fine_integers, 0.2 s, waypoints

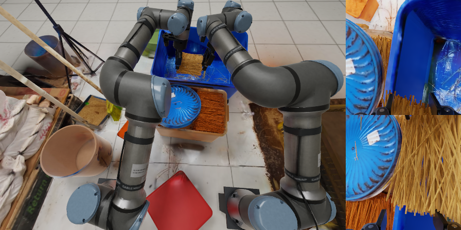R 723 -129 373, -39 31 -87, 92 4 -39, 63. L 740 31 367, -20 12 -97, 98 8 -20, 50. Camera 71 -3 1015, 44 5 -89, 6 -100 -3
72272,-12913,37295,-18830,-18275,825,6346,73980,3061,36721,-19848,-21266,785,4952

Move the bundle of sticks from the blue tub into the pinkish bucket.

70356,-10710,37385,-18703,-18152,907,6365,71924,4344,36711,-19774,-21120,1018,4903
